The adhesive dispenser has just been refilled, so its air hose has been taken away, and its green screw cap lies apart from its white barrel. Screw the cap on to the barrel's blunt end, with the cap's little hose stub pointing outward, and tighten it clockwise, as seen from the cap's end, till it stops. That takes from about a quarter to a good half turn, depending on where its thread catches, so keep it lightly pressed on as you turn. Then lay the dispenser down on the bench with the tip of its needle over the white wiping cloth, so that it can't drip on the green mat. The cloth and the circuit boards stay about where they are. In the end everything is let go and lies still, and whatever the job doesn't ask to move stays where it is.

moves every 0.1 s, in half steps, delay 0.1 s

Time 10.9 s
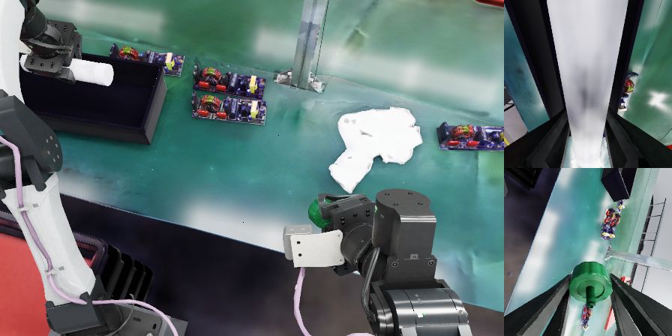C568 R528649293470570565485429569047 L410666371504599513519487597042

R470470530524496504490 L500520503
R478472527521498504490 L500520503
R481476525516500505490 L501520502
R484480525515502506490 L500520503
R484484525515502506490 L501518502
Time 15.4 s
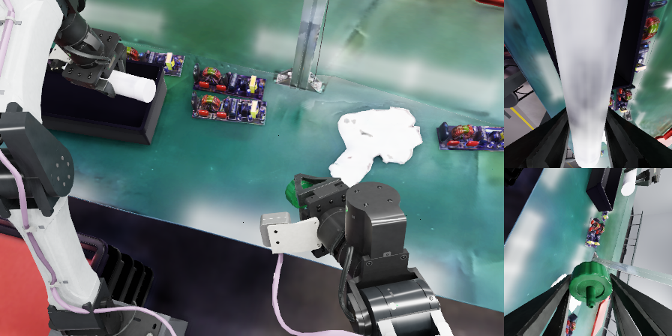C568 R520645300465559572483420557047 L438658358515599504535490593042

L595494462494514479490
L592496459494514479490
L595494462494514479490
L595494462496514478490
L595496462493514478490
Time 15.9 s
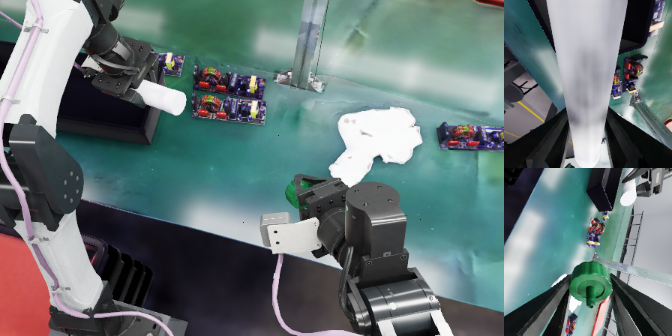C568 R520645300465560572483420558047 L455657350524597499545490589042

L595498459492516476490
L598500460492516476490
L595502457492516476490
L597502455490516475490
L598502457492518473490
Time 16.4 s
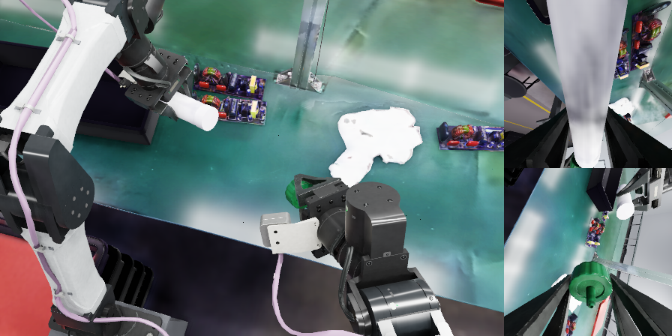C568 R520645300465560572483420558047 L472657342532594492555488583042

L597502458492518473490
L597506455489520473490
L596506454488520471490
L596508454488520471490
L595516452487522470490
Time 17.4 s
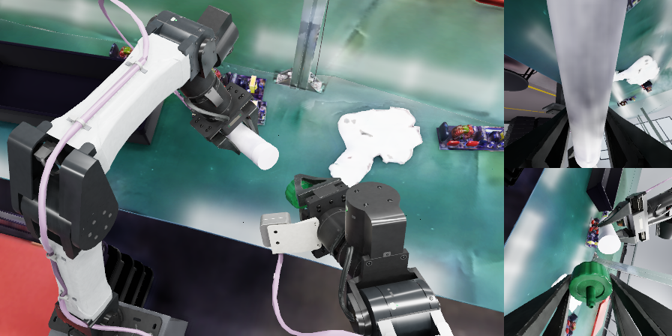C568 R520645300465560572483420558047 L499660327547585477570480568042

L549530475487516480490
L547528476485516481490
L544528479487514483490
L537534482485512484490
L532536483485510487490
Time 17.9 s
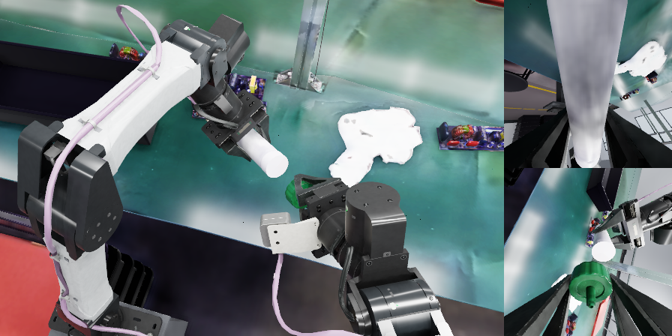C568 R520645300465560572483420558047 L504662324550582473573476564042

L531536481485510487490
L531538481485510487490
L530536480485510487490
L527532482484508489490
L523528484484506489490
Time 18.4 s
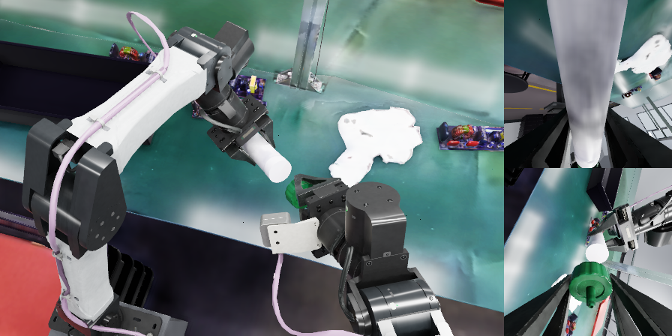C568 R520645300465560572483420558047 L506665323551581471575475561042

L522524486485504491490
L520522487485504491490
L519522485485504491490
L519522485485504491490
L517520487487504493490
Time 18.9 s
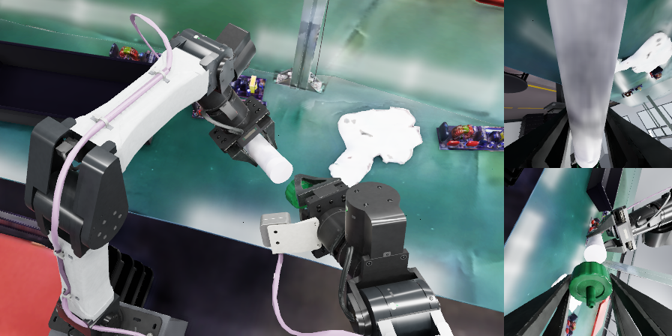C568 R520645300465560572483420558047 L507666323552580469575474561042

L513512490491502495490
L508500494495502494490
L503494498
L500494500
hold
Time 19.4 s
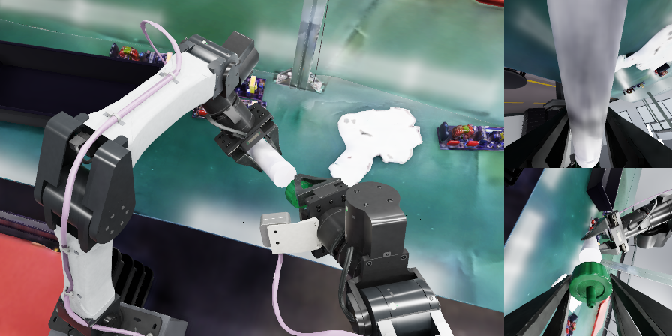C568 R520645300465560572483420558047 L510668321554576464575475561042

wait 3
R496502505
R495506509502500499490
R493510513
R491512517503500498490
R490510520505500496490
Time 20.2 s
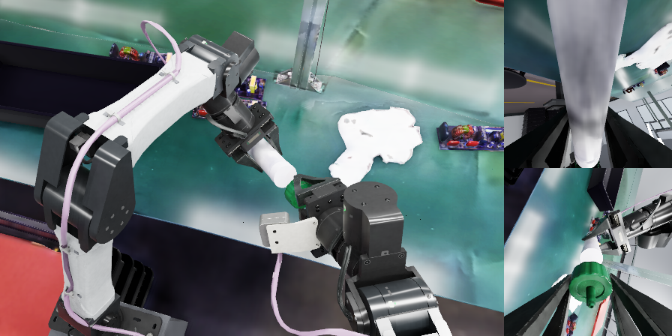C568 R520647300466560572482421558047 L510668321554576464575475561042

R490506520506500498490
R492504522506500498490
R492504522
R490504523
R490506523
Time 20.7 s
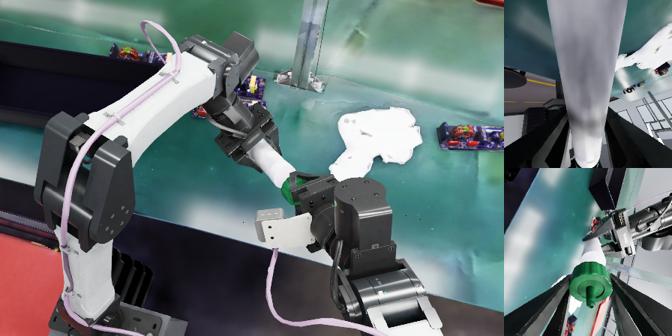C568 R518649303467561572481421558047 L510668321554576464575475561042

R490506523
R492506522
R490504520
R491504517
R489504516
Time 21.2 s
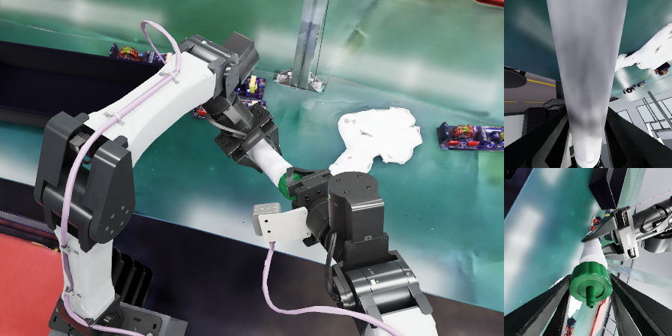C568 R517651305467561572480421557047 L510668321554576464575475561042

R491504515
R492504516
R492504516
R492504516
R491504515
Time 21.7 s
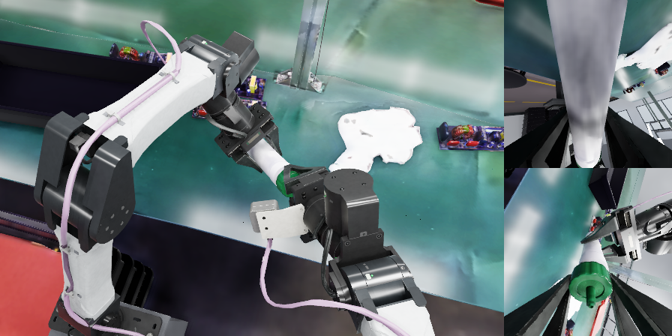C568 R517652307467560572480420557047 L510668321554576464575475561042

R491504517
R489506519
R490510520
R492512519504502505490
R495514519505500506490 L503498498
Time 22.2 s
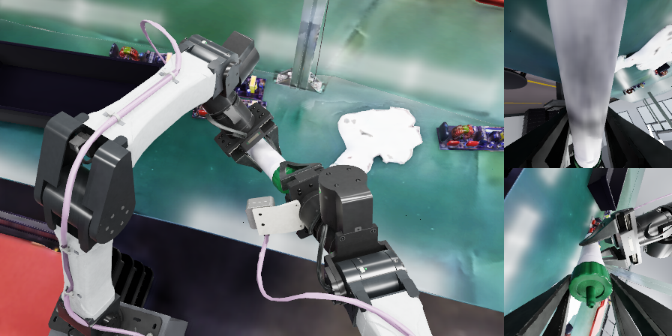C568 R515653309466559573480420556047 L509668322554577465576475561042

R496516518506500508490 L502498496
R495514514505500506490
R495514514505500506490 L500498497
R494518515505498509490 L502496496
R495522516505498509490 L502496493
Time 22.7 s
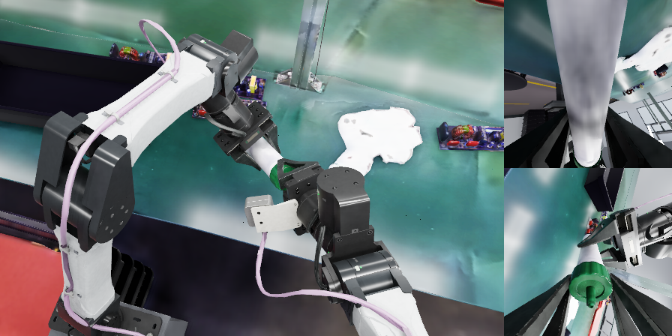C568 R514654311464555575481416551047 L509668323553577466575475561042

R495520514503498508490 L505496491
R495522514502500506490 L506494485493500498490
R495524514503500508490 L508494484493500498490
R495528516502498509490 L507492482490500497490
R495526514501498507490 L508492478490502497490
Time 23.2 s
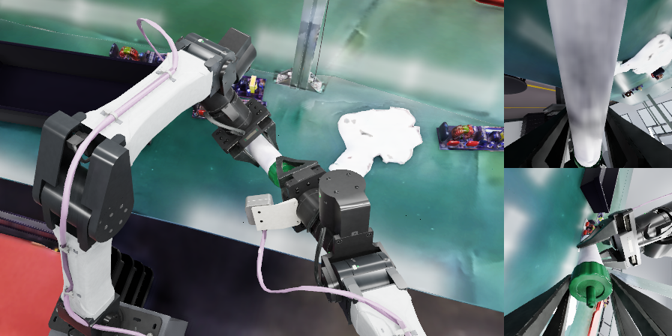C568 R514656313461550577483413547047 L508669325553579469575473560042

R496522511498500507490 L509490473486502495490
R496520505 L511488469485502494490
R498520504495500504490 L513488467485502494490
R498520504495500504490 L513488467485504494490
R498520504495500504490 L513488467485504494490
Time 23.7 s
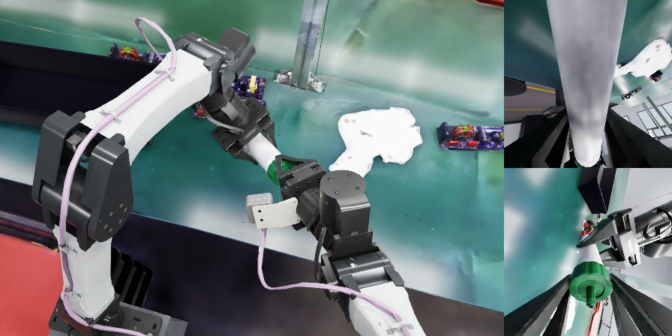C568 R513656314460548578484413546047 L508670326552580471575473561042

R498520504495500504490 L513488467485504494490
R498520504495500504490 L513488467485504494490
R498520504495500504490 L513488467485504494490
R498520504490506513490 L513488467485504494490
R498520504484512522490 L514488466485504494490
R498520504477520536490 L514488466485504494490
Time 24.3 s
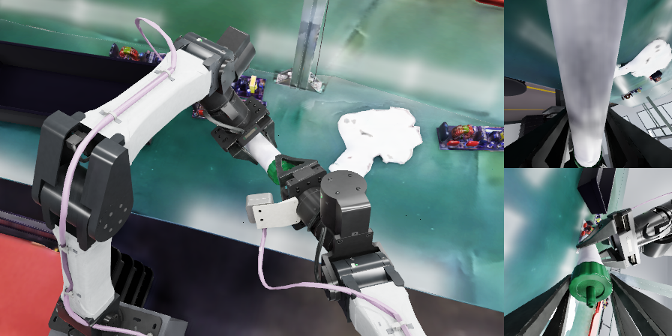C568 R513656314459548578485413546046 L507670326552580471575473561042

R496520505473526544490 L514488466485504494490
R496520505468532553490 L514486466485504494490
R496520505464534558490 L514486466485504494490
R499520506462538565490 L514486466485504494490
R499520506460542569490 L514486466485504494490
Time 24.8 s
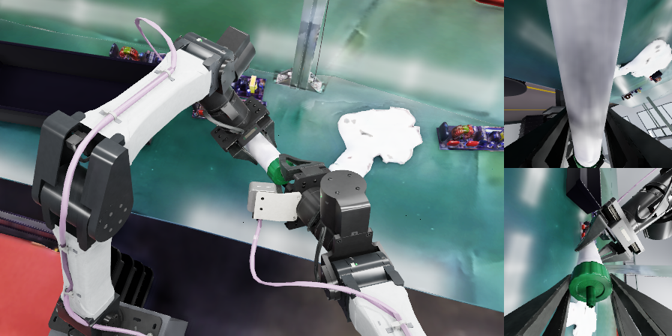C568 R513656314459548577514420558046 L507670326552580471575473561042

R496518505457544571490 L514486466485504494490
R498518507456544574490 L514486466485504494490
R498518507456546574490 L514486466485504494490
R499518508456546574490 L514486466485504494490
R498516507456546574490 L514486466484504492490
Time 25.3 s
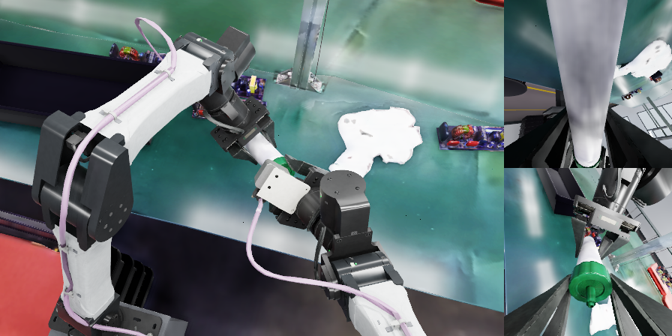C568 R513657314458549577556447564046 L507670326552580471575474561042

R499516508456546574490 L516486465484504492490
R499516508456548574490 L516486465484504492490
R501516507458546573490 L514486466485504494490
R502516509457546571490 L514488469487504493490
R502516509457546571490 L511488471488502494490
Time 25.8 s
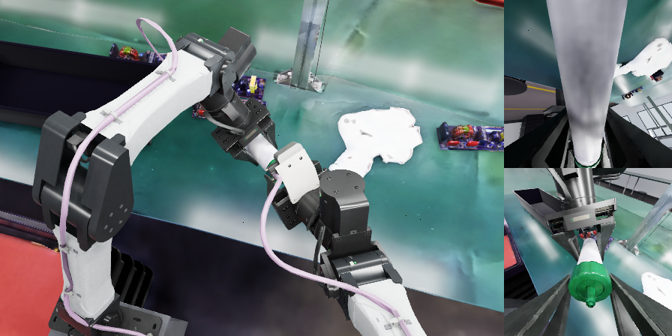C568 R513657314457549576585493553046 L508670325552580470575474561042

R500514510459546572490 L510488474488502494490
R500514510458546573490 L510488474488502494490
R502514509458548573490 L509488473488502494490
R502514509458548573490 L509488473488502494490
R501514507458546573490 L509488473488502494490
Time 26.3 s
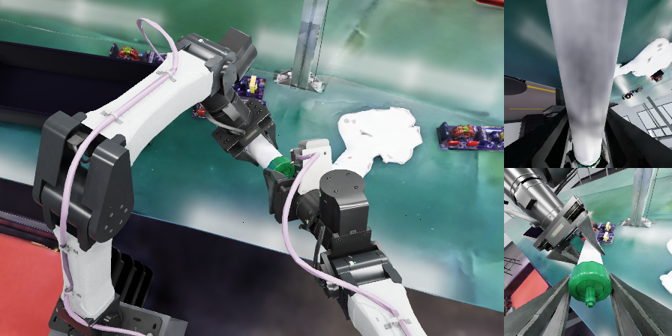C568 R513658314456549576587543523046 L508670325552580470575474561042

R502512509458548573490 L509488473488504494490
R502512509458548573490 L509488473487504493490
R502512509458548573490 L510488474487504493490
R503514510456550574490 L510486474487504493490
R503512510456550577490 L510486474488504491490
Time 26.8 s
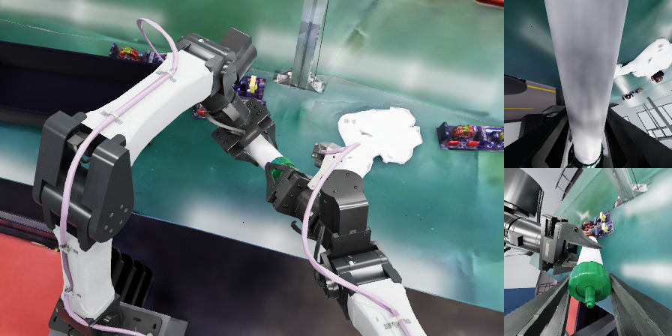C568 R513658313455548575566575491046 L508670325552580470575475561042

R503512510456552577490 L510486474488504491490
R503512510456552577490 L512488476488504491490
R502510509456552577490 L512488476488504491490
R504512512456552577490 L512486476488504491490
R504512512456552577490 L512488476488504491490
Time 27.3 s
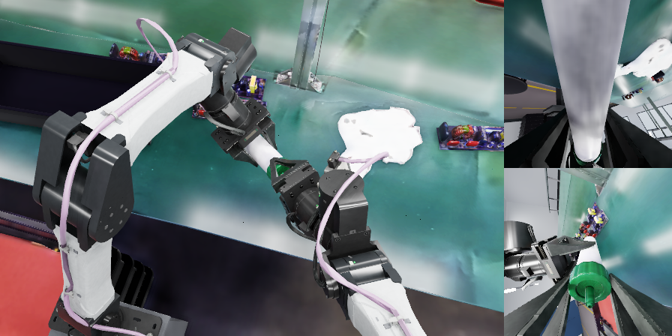C568 R512659313454548575530587462046 L506670324550581468575478562042

R500500500500500500490 L518484481493504488490
R500500500500500500490 L527482489498504484490
R503500500 L528482491498504484490
L523484490497504487490
R500502503 L521484491497502487490
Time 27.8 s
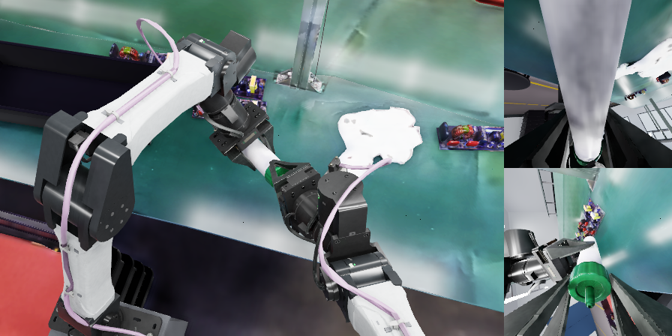C568 R512659312454549574523587457047 L506670323550580466576479562041

R498504504495506509490 L519484493497502487490
R499504506487514520490 L519484493497502487490
R499504506482520529490 L519484493497502487490
R501504507476526541490 L519484493497502487490
R500500500500500500490 L521484494499502486490
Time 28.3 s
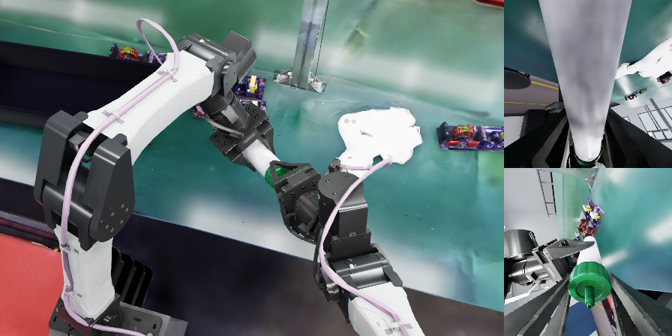C568 R511658311453549573521587455047 L506670322549580465576481562041

R500500500500500500490 L524484499501502484490
L526484500502502483490
L524484502502502483490
R499502506 L522484503501502484490
R499502506 L522484503502502486490
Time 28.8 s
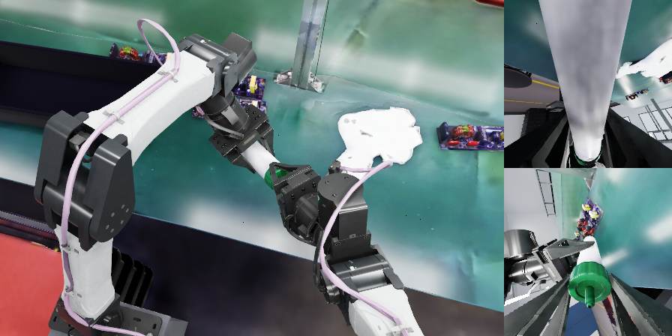C568 R511658310453549573521587455047 L506670322549580464576481562041

R503496498 L522484503502502486490
R508492491 L522484503503502485490
R507492492501500502533 L521486504502500486490
R502496496500500503533 L516488508503500488490
R497500500500498503529 L510492513505498491490
L488512530515498506490
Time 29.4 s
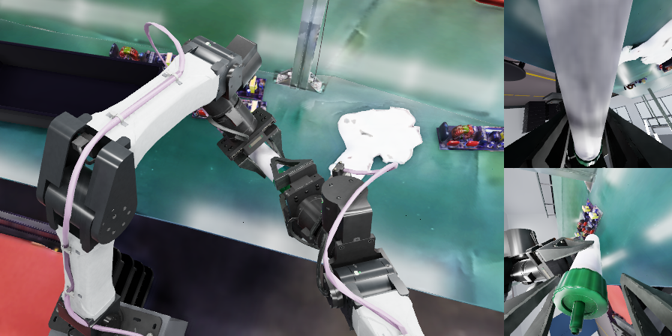C568 R513657309454550574521587455078 L512666317556571458575477562041

L474522538520496513490
L473524536519496515490
L473524534518496517490
R511490481 L476522524516498518490
R520478464 L479520516512500516490
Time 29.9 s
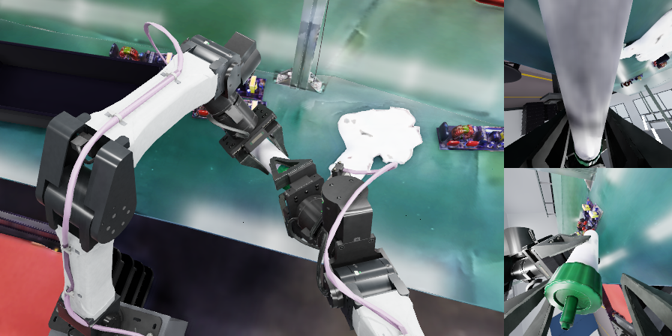C568 R513657309453550573521587455079 L512666320558571461574473562041

R528468438500502497500 L483516508508500514490
R527462424498500494500 L486512505506500511490
R522478427494498492500 L490508503503500508490
R520498421489500486500 L493506501
R517508414487500483500 L497504500
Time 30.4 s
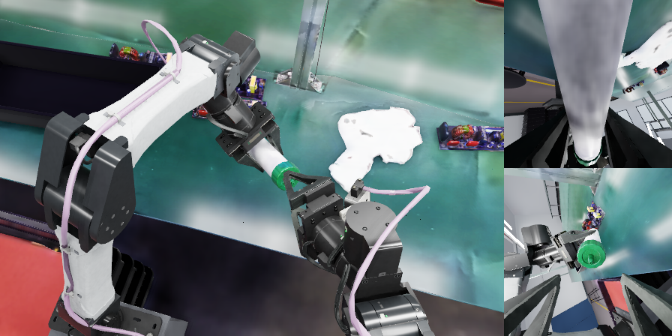C568 R517649298454547576520588457079 L510668321554576464575475561041

R516508419487500483500
R512512420486502478500 L502506493504508502490
R509520420483504475500 L505510491510516503490
R506518430486504475500 L509514485516528505490
R512510443490508477500 L512518483522536506490
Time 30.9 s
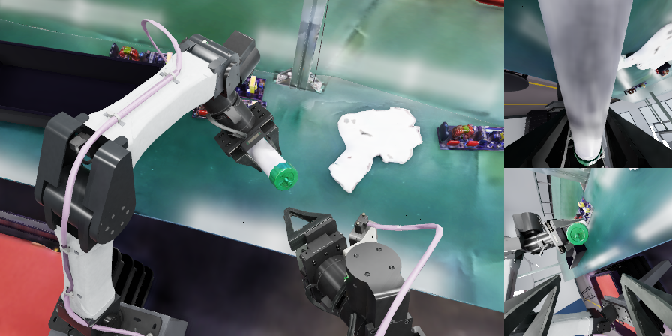C568 R517650281456556570530583452079 L509669322552578465578473556041

R518502471495512484500 L518520478525544509490
R519496488497512490500 L518524481525548509490
R520494500499512493500 L515528483525548509490
R514488502502508496500 L512538486523548510490
R510484503505506496500 L509548485521548514490
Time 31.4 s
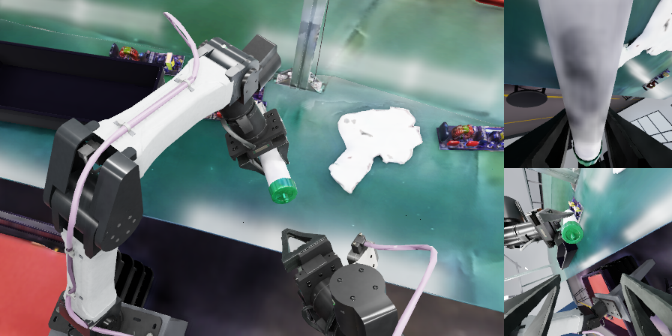C568 R517652277461561569533579449079 L512669319542585468589468531041

R508482504505506496500 L510548487519548515490
R507484502503504498500 L511550489519550515490
R504488502 L510548487519550515490
L509548488519550515490
L509548488519552515490
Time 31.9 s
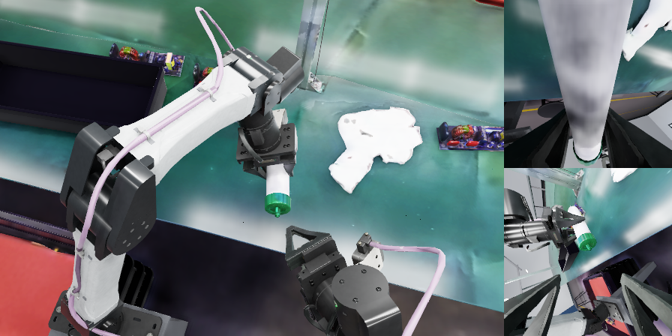C568 R519649277464560571533580449079 L514672316527592471596471496041

L507548489517552515490
L508548491517552515490
L507550492518552517490
L507550489518552517490
L508548491516552518490
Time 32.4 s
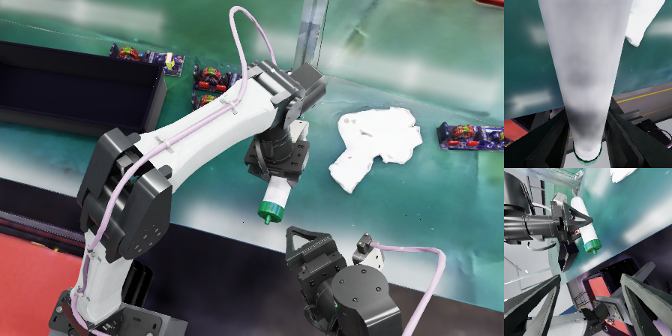C568 R519649277464560571533579449079 L516676313516596476592477467041

L509548493516552518490
L509550495516552518490
L505554494516552518490
L506556495516554518490
L508560497516554518490
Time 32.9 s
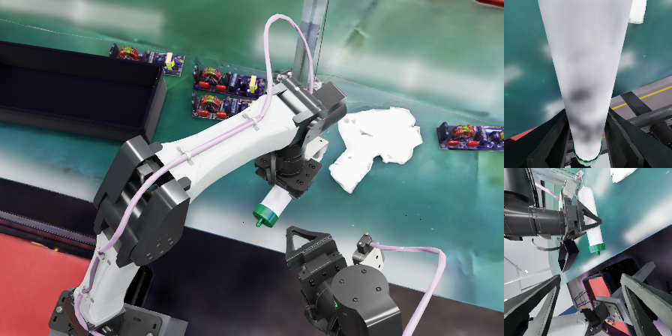C568 R519649277464560571533580449079 L518679311504598483578486439041

L506564498515548519490
L504566499512540519490
L503562500509530515490
L498560501507522515490
L496560501505516514490
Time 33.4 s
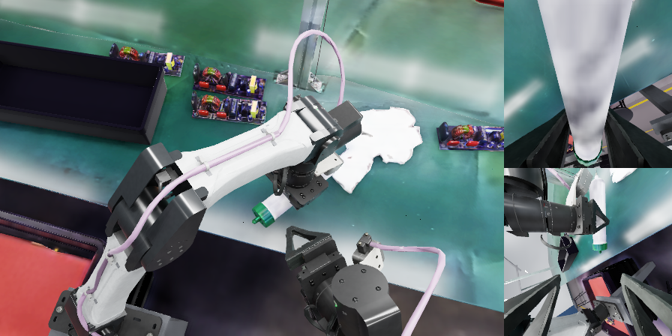C568 R519649277464561571533579449079 L520684310496600491560495420041

L496560498503512513490
L496560498501510512490
L498558497501510512490
L498552497501508512490
L496546495501506512490
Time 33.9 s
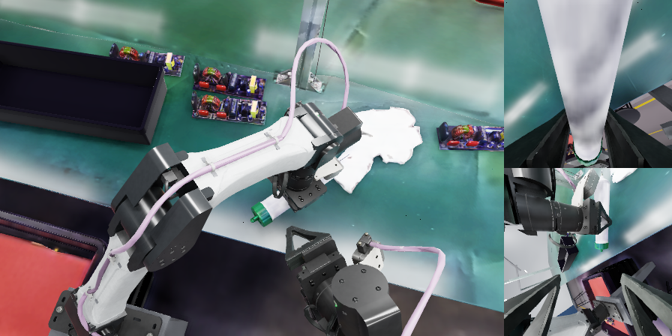C568 R519649277464561571533579449079 L520688310495600493556497418041

L496544495499504511490
L495542494499504511490
L495542494499504511490
L495540494499504511490
L494536495500502510490
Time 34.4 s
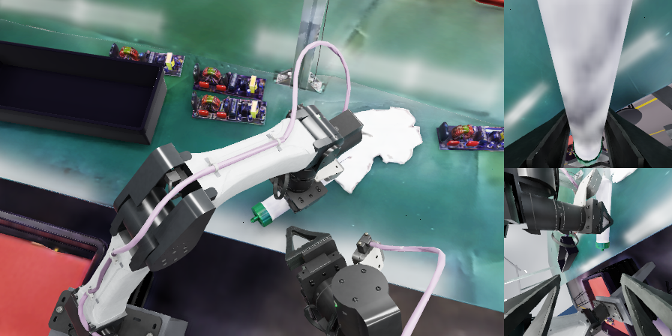C568 R519649277464561571533579449079 L520690310493600493555498417041

L495522496501502507490
L497506500
L500498503
L501496502
L501496502
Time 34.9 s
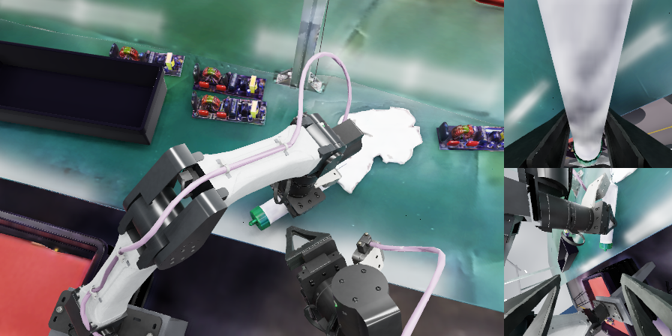C568 R519649277464561571533579449079 L519693310490599493555500416041

L501496502
hold
L503496500
L501496502
L501496502
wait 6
L500506500
L502512499
L502518499
L502522499
L503528498
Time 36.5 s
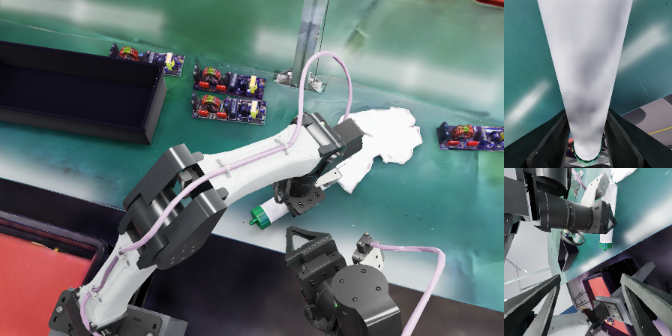C568 R519649277464561571533579449079 L520693310490599494555500416041

L500532497
L499536496
L498536494
L498536494
L501536494
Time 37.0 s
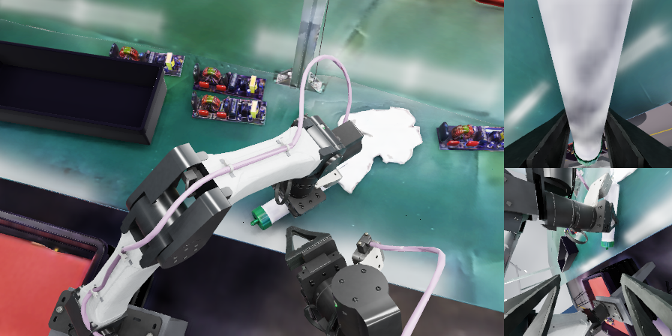C568 R519649277464561571533579449079 L520696310490599494555500416041

L499536493
L499534493
L498536491
L499534493
L499538493
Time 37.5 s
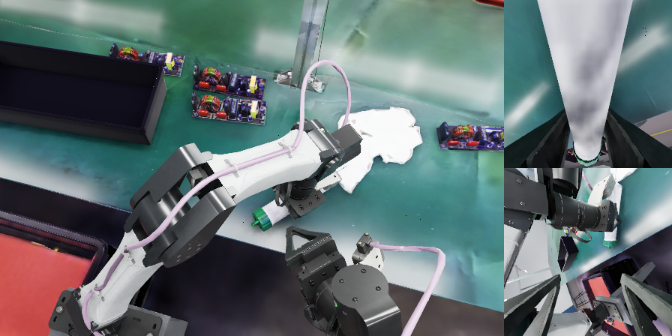C568 R519649277464561571533579449079 L520699310490599494554500416041

L498544491
L498548491
L498554491
L500500500500500500490
hold
hold
hold
L503502500502500499526
L503502500502500499526
L503502500502500499524
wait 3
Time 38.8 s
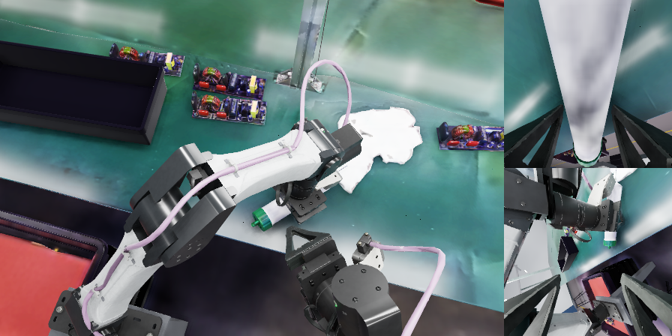C568 R519649277464561571533579449079 L521699311491599494554500416066

L500486500
L500468500
L501442502
L501420502
L487408500
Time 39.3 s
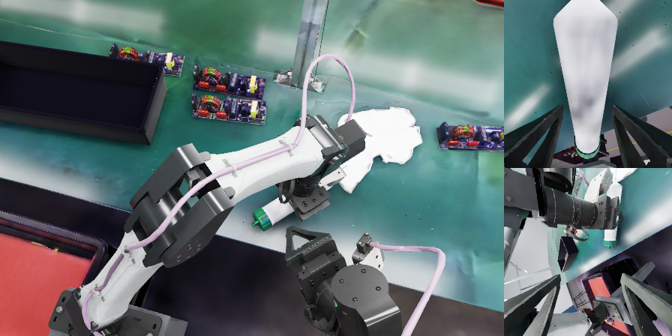C568 R519649277464561571533579449079 L523693312493600496554500416066

L470404498
L438410498495500506500
L417412504496500505500
L405428508
L403450509
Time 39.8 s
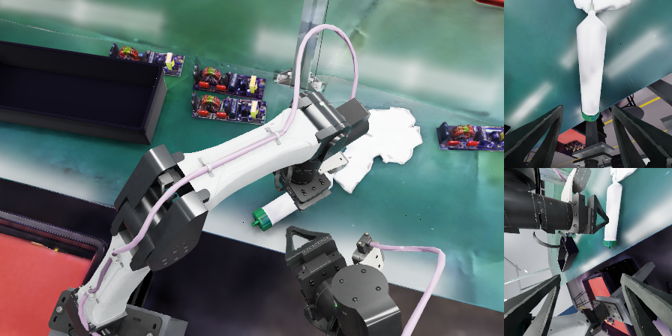C568 R519649277464561571533579449079 L517678313493600496555500416066

L418472505496502505500
L437484503495504504500
L457490500
L463490501
L464488500
